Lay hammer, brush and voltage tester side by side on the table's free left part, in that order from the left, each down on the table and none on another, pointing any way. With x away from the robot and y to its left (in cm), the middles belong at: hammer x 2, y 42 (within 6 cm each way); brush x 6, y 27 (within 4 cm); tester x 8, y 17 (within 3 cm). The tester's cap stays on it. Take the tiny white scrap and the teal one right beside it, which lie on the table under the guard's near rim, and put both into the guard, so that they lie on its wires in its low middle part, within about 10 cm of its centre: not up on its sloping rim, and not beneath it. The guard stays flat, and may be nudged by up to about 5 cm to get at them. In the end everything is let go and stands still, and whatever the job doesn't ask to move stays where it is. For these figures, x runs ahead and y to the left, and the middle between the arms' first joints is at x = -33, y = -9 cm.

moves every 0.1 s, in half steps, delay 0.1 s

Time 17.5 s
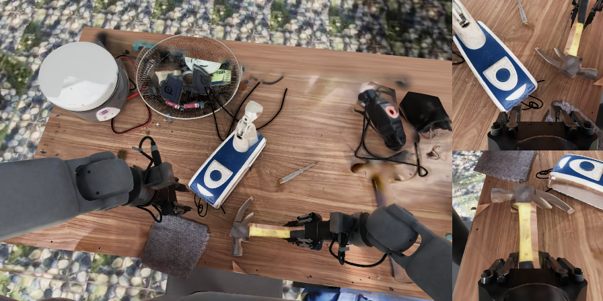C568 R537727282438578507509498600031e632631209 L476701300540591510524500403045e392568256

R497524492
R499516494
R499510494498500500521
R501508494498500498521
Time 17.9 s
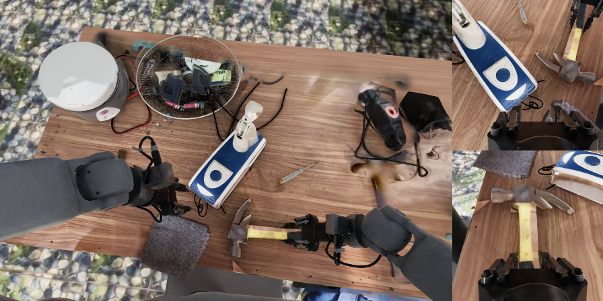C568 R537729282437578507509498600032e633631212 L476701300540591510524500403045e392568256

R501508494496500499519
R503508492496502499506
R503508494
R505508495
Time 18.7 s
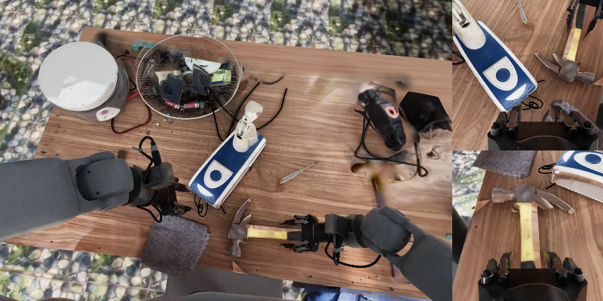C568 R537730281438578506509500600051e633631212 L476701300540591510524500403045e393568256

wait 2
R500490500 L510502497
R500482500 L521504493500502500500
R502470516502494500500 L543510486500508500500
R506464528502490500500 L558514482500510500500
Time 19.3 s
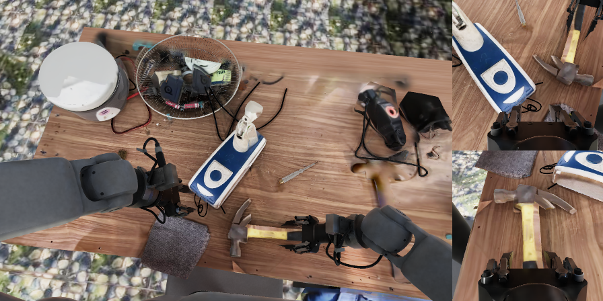C568 R537728280438578504507501600051e633631213 L480701299540591509523500403045e397568261

R515462553504486499500 L581522473500512500505
R521462566504480499500 L599526469500516500505
R530470589504472498491 L612528461498520500506e583522596
R536478604503468496491 L617526467500518500500e589530593
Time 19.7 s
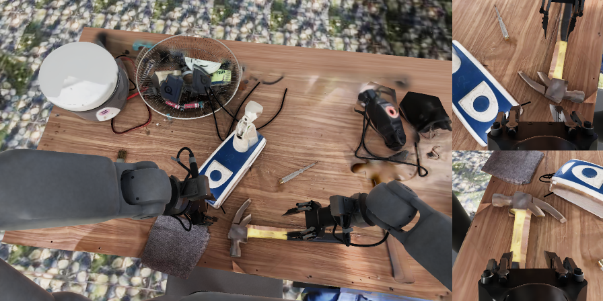C568 R540721290438578494491501600049e631631225 L498706293541591505513500401050e411569275

R540488618503466496488 L621526466500518498505
R542492622503466496493 L620528464500520498500
R541502614503470496492e456482625 L613530469500518498505
R538506604504472498495e450484611 L607530472500514498500e572570573
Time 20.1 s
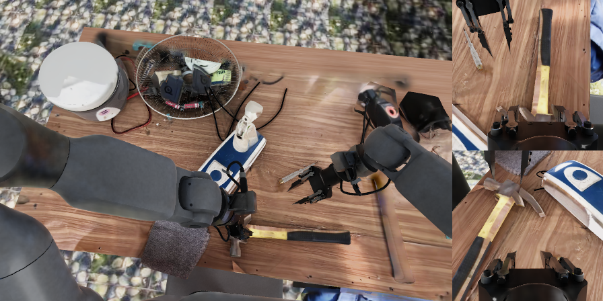C568 R546720312444580479465500594037e626630249 L521712286542591499500499400055e429576291

R535516582501478496494 L590534478502512498500e549584570
R527520571502486498500 L580536478499510496500
R518524546502492500500 L553534487
R514522532502496500500 L536530495e517560534
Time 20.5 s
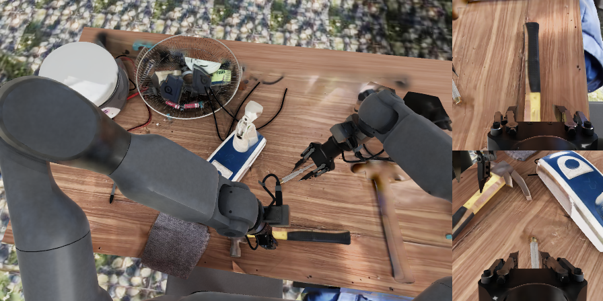C568 R551724324448581473453500588031e618628265 L536719281542590497493500400056e440588301

R508516517e485488522 L518522502e494560531
R503512510e486482518 L512516498
R505506505 L505506505
R503500506 L501502506
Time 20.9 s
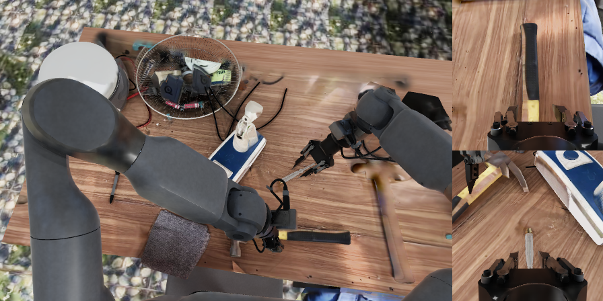C568 R552727326449581472452500588031e615628269 L538722280543590497494499400056e442595305

R501496506 L501500506
R499496504 L501500506
R501496504 L501500506
L501500506
L501500504
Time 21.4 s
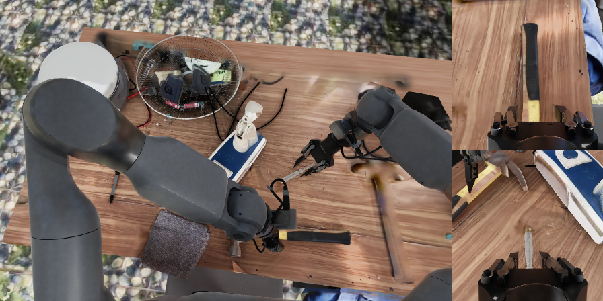C568 R552726327448581473452499588031e615628269 L538722281543590497494500400056e442595305

hold
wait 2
L500506502
L498510502
L498520502500496500500
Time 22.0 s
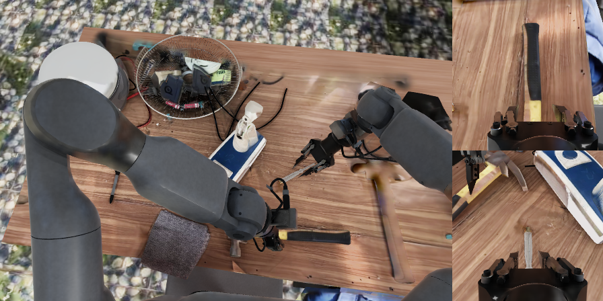C568 R552726327448581473452499588031e615628269 L538723281543590497494500400056e441597306

L499528504500494500500e488548520
L496532501e487558522
L500530498498496500500
L500522498
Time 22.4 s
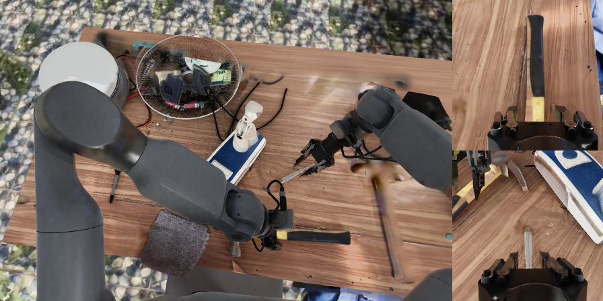C568 R552726327448581473452499588031e615628269 L538729282543590499497500400056e440603309

L500516498e493530509
L500508498498500500460e491522507
L502502498498500500460
L502498500500500500460
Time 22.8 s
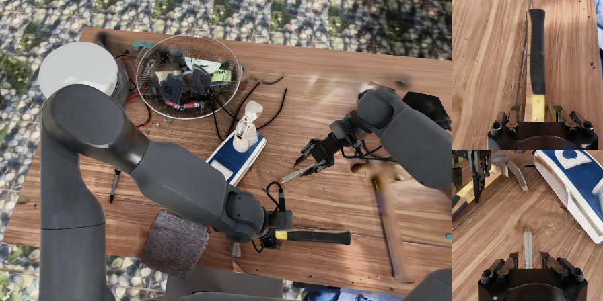C568 R552726327448581473452499588031e615628269 L538731282542591499497500400033e440607310

L502498500500500500468
L502498498500500500468
L502498498500500500468
hold
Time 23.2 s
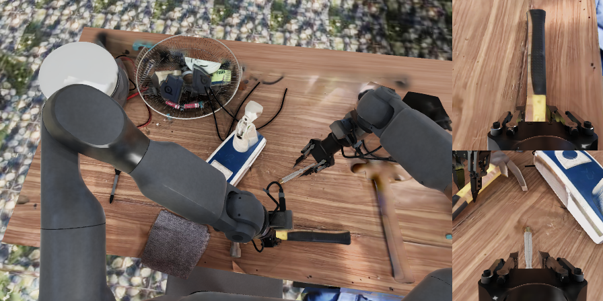C568 R552726327448581473452499588031e615628269 L538731282542591499498500400033e440607310

hold
L502486500
L500474500
L504440501
L504412501
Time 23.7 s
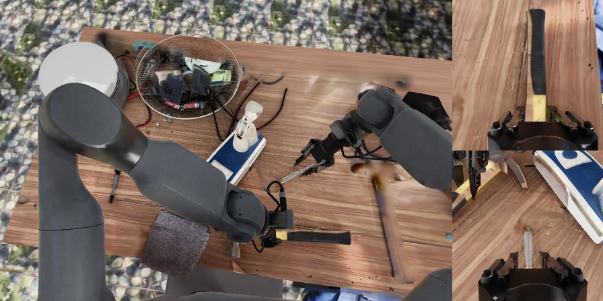C568 R552726327448581473452499588031e615628269 L537727282541591498498499400032e438603308

L504400501
L500404500
L500444500
L504476503e496474486
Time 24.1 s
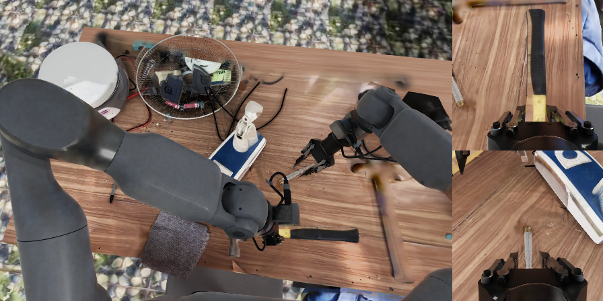C568 R552726327448581473452499588031e615628269 L537710281542591499497500400032e433594304

L500496502e503486494
L500496502
L502498502
L502498502
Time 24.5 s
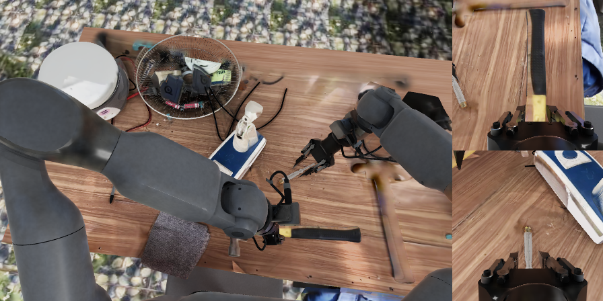C568 R552726327448581473452499588031e615628269 L537710281542591499497500400032e433592303

L502498502
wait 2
L490496503
L480494505
L456488506500502500490
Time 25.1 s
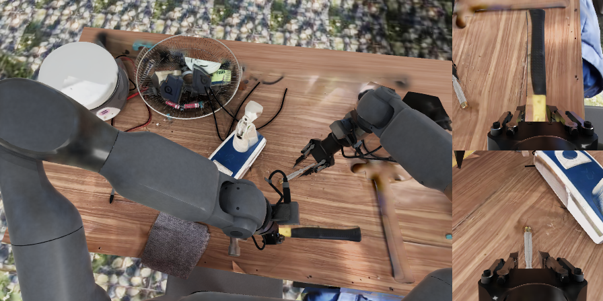C568 R552726327448581473452499588031e615628269 L535709282542591499498500400032e430590301

L438484506e450452460
L413482511e430440443
L397478517
L384482521500494502490
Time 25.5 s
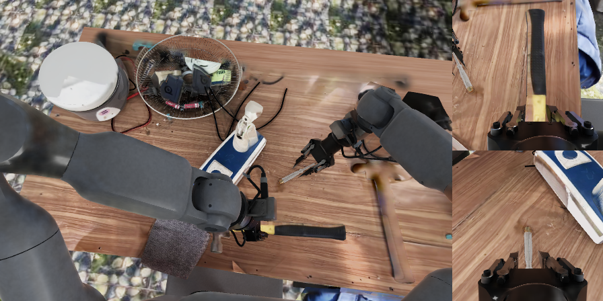C568 R552726327448581473452499588031e615628269 L520705284542591498496500400032e416583292

L381484517500492500490e388472414
L378490520500484500490e394474401
L376494522500480502490
L376500524498476500490
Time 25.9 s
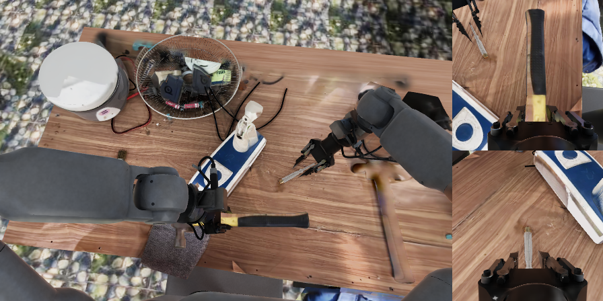C568 R552726327448581473452499588031e615628269 L496703289542591502505500400032e393581274

L378500522498474500490
L380502524500472500490e417516376
L382502523500472500490e437512371
L378504526500470500490
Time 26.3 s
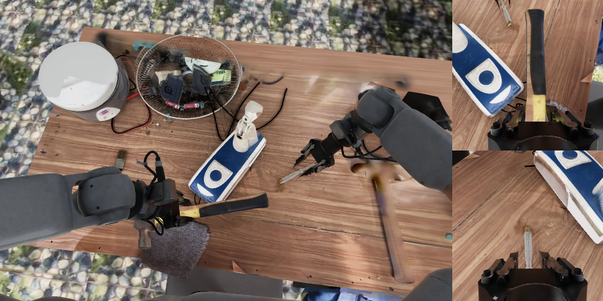C568 R552726327448581473452499588031e615628269 L472703294541591509522500402032e375586251

L381508528500466498490
L383512531500462498490e499476401
L379516534500460500490e531440429
L369522531499456504490
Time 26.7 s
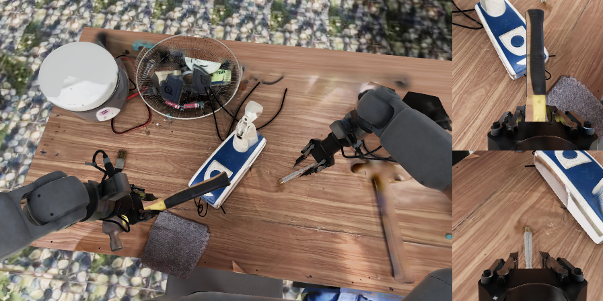C568 R552726327448581473452499588031e615628269 L449705299539590519544500410032e370586231

L371528531498454502490
L375528530500454500490
L375530530500452502490e514482484
L375528528498452502490e511486493
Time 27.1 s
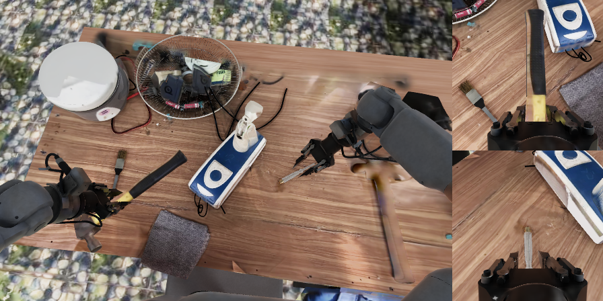C568 R552726327448581473452499588031e615628269 L425711306531590530571500429032e373580225

L374528524498454502490
L372528525498452502490
L374526526500450502490
L382526523500452502490
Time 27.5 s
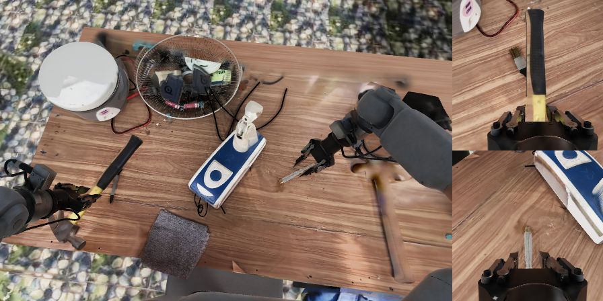C568 R552726327448581473452499588031e615628269 L401716311519590538590499457032e373580224

L384526521500454500490
L398532519500462500490
L408536518500468502490
L433538511500476502490e485524522
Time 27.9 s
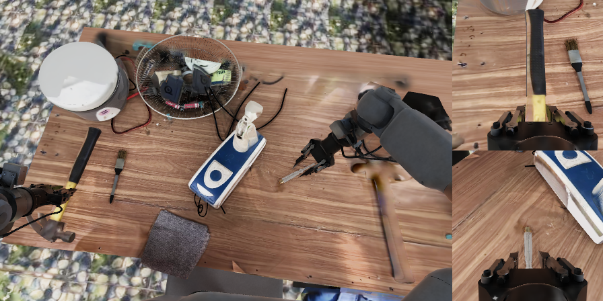C568 R552726327448581473452499588031e615628269 L382723315508590542598499483032e370585226

L448538507498484502490e487522524
L468534502498492500490
L480528503
L488516502
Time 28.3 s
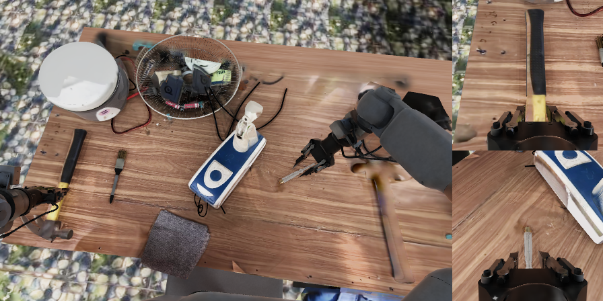C568 R552726327448581473452499588031e615628269 L376730316506590542599499490032e367589229

L492510499
L492502501500500502521
L494500501500500502521
L494500499500500502518
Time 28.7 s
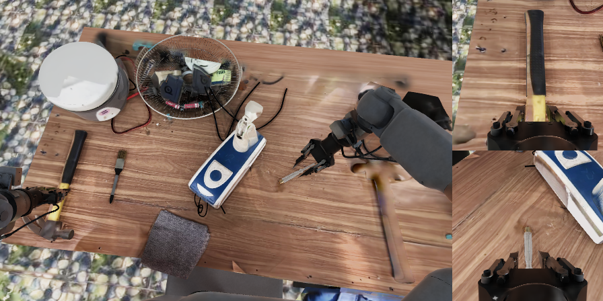C568 R552726327448581473452499588031e615628269 L376731317505590543599499490047e366591229

L493502493498500502506
L495502493
L495504493
L497504494
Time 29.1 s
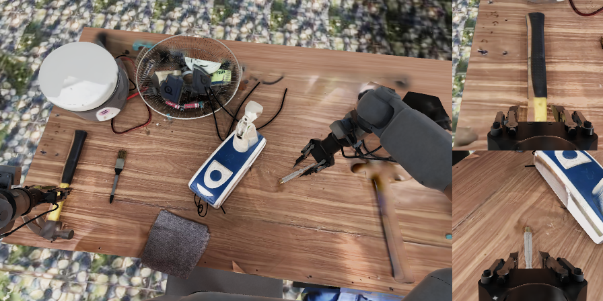C568 R552726327448581473452499588031e615628269 L375730317505590543599500490052e366591229

L497502494
L499502496
hold
hold
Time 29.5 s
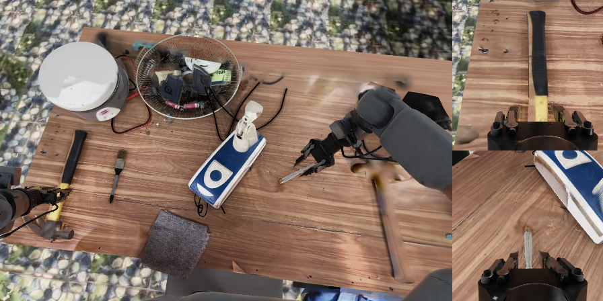C568 R552726327448581473452499588031e615628269 L375731316504590542599500490052e367590229

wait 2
R496506499 L500488500
R494510497 L500474500
R491520495 L507450509
R491528493 L516434516
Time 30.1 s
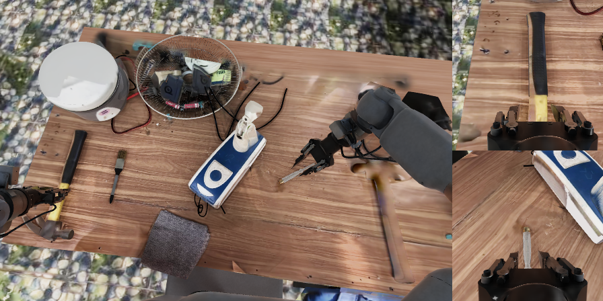C568 R551728327448581474453498588031e615628269 L375727316504591541599500490052e369587228

R493526493e488494516 L525426525
R497518494e488490516 L528428527
R502506498500498498469 L525446523
R500502500500498498469 L521464519
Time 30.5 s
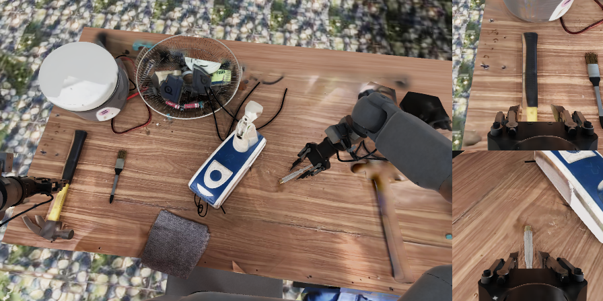C568 R550731326448581473452499588020e613627271 L379714320504591542599500490052e372581225

R498500500500498500480 L513484510e509488507
R500500500500500500488 L505492507e507490507
R500500500500500500488
R500502500500500500488
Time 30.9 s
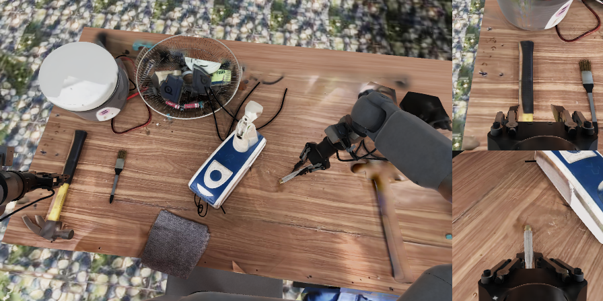C568 R550731326449581472452499588012e613627271 L381712321504591542599500489052e374580225

R500492500
R500480500
R496458499
R489442495
R483440494e501458492
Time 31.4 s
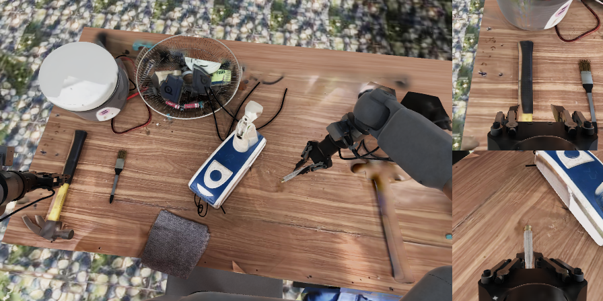C568 R550725326449581472452500588012e614624270 L381712321505591542599500489052e374579225

R481448492e497460494
R491474493 Le507492507
R495492495 Le507492507
hold
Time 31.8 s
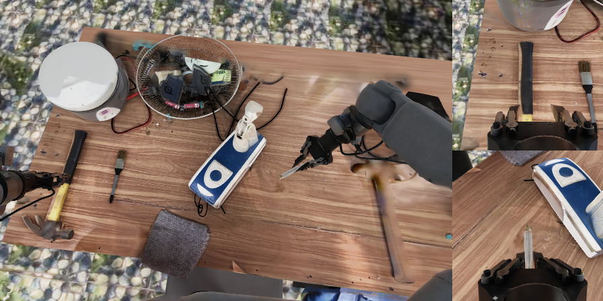C568 R548718325449581473452499588012e614619268 L381712321504590542599500490052e374579226

hold
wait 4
R491496493498504500490
R482490488498510500490
R464480474500518500490
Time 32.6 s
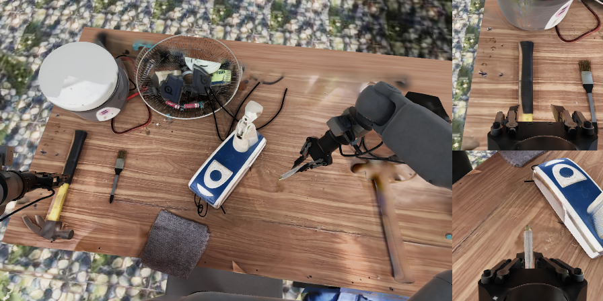C568 R546717324448581474455500589012e616618265 L381712321504591542599500490052e374579226

R453472462502524500490
R434462442500530500490
R421456432500536502490
R404454432500538502490
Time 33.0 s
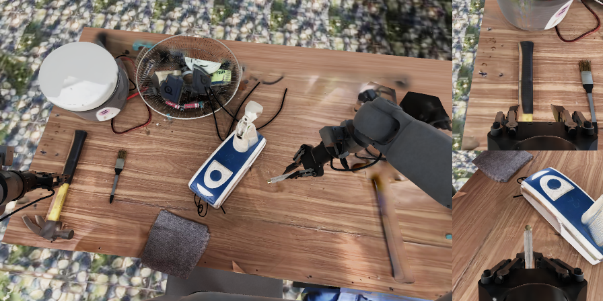C568 R535710316443582488479500598012e621616255 L381712321504591542599500490052e374579226

R399458436498540502490
R391464456499538504490
R389472470501536504490
R382484489499534504490
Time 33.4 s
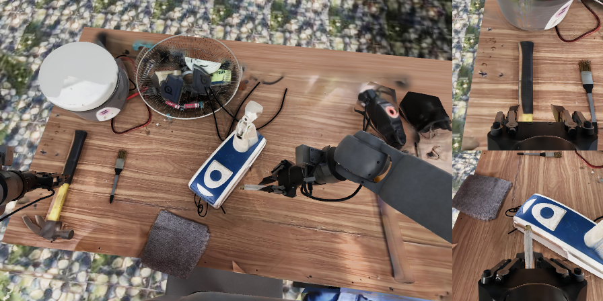C568 R515703309441580506511501599012e623615251 L381712321504591542599500490052e374579226

R377494498497532506490
R377500512499532506490e440482599
R377502516499532504490e423474609
R380502520499532504490
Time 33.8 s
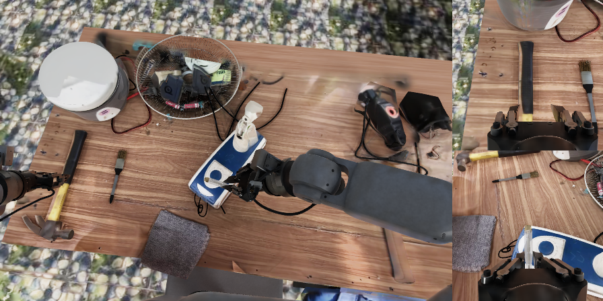C568 R490703312441578520536503593012e613614267 L381712321504591542599500490052e374579226

R378500522497534506490
R378506524497532506490e383498606
R381510532499532504490e369500598
R393524542498530500490
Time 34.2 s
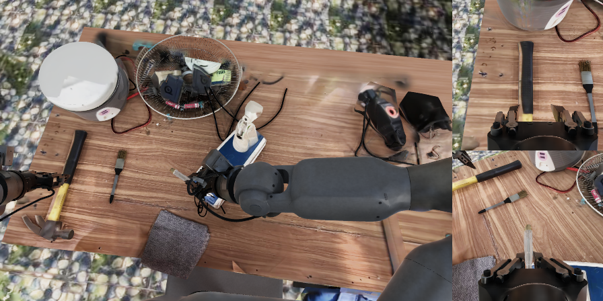C568 R467704317445577533558507581012e592615287 L381712321504591542599500490052e374579226

R395534544496528501490
R406548553496526499490
R412558554496522497490
R428566554496518497490e411576530
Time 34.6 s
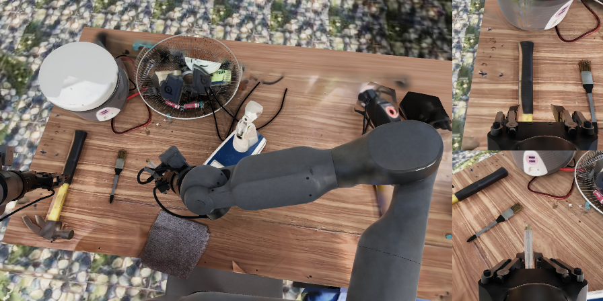C568 R447714325453579539571508570012e568623299 L381712321505591542599500490052e374579226

R440568550496514497490e428582517
R459564540496510499490
R468554530498508500490
R484544520
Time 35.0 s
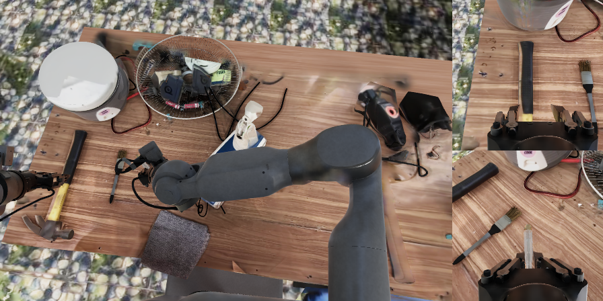C568 R438726332457581540576509564012e555634303 L381712321505591542599500490052e374579226

R491536509
R495520507e496526499
R496512502e500522498
R498504502500500500514
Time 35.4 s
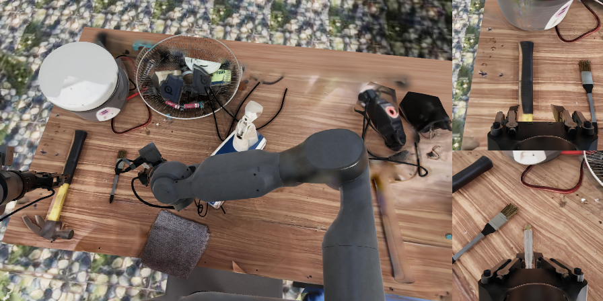C568 R437731333457581540576509564012e553638303 L381712321505591542599500490052e374579226

R501502504500500500512
R501500504500500500510
hold
hold
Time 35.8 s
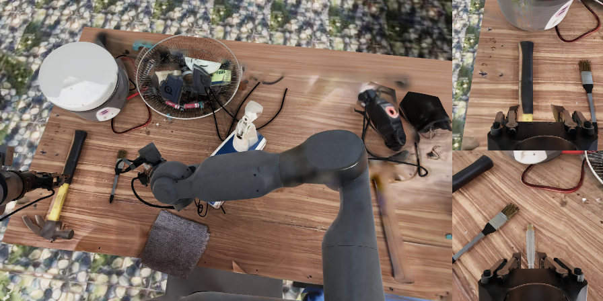C568 R437731333457581540576509564023e553639303 L381712321505591542599500490052e374579226

hold
hold
hold
hold
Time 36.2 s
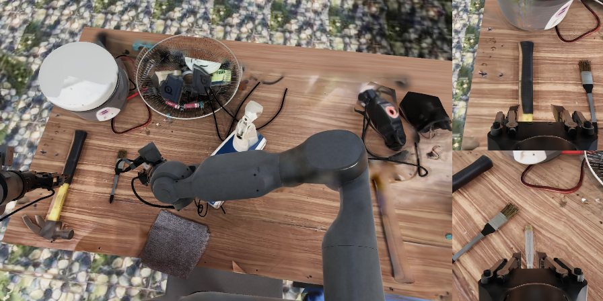C568 R437731333457581540576509564023e553639303 L381712321505591542599500490052e374579226

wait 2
R502490498 L513500504500504500500
R505480495 L523500509498508500500
R516462486 L549502520496516501500
R525450479502498500500 L568502529494522501500
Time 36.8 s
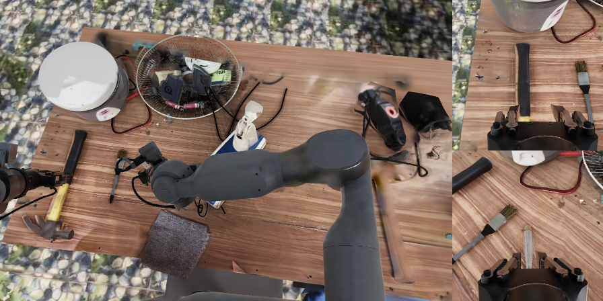C568 R439728332458581540577509563023e557637302 L386712323506591541599500484052e374579230

R542438466504494501500 L590500543494528501500e498510561
R555430455504492503500e577470486 L601500549494534501500e508502580
R572430448506490503500e598472475 L606506553492536503500
R577434440507486505500 L600508558493536505500
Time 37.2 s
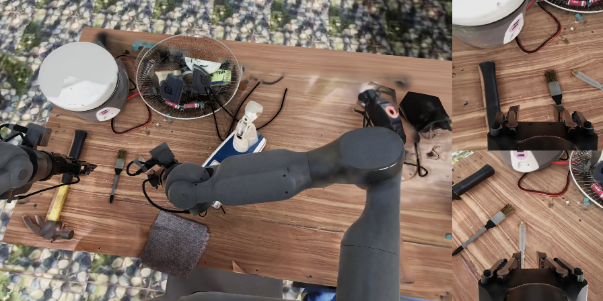C568 R450715326455579541574508566023e571631299 L404712332514593534593500463052e376581243

R585440437509486505500 L596512568493534505493e550492625
R588444436509486505500 L589516577491532505493e583476641
R593454438506486503505 L578524585489530509487
R600460445506488503505 L572530587489528509491
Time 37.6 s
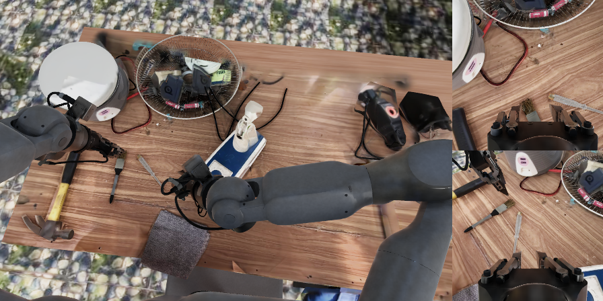C568 R469704316449575542568506573024e594625287 L423714347517596524582500443044e387581266

R605466452506492501511 L570530592491528507487
R607472456504494501509 L567530594491528509491e620518616
R610476463504496501517 L555534586493524509488e620522601
R615482471504500499512e595482344 L548536576495522509492
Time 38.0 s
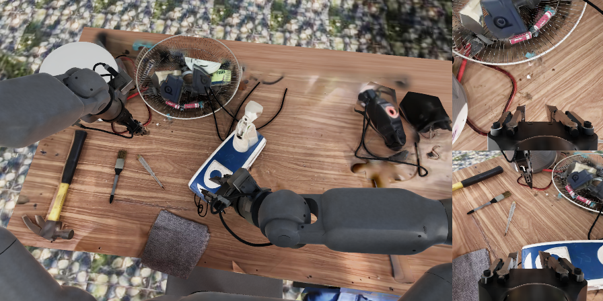C568 R491698309446572543565504576038e617622263 L438720364516598514569499428029e405585288

R616484475504500499519e581492330 L529536553495514507493
R616484477504500499513 L521532540497508504500
R616486479502502502519 L507526521e542516525
R614484479502500502513 L501520508e534504514
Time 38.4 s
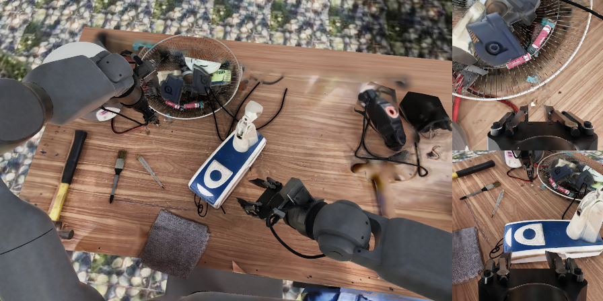C568 R515695304446572544564501577059e630625227 L443726372515598511564499423023e417590298

R611484482502502502518 L492510499
R607484488504504501512 L494504499
R590486490502502500514 L496502501
R576490492502502500509
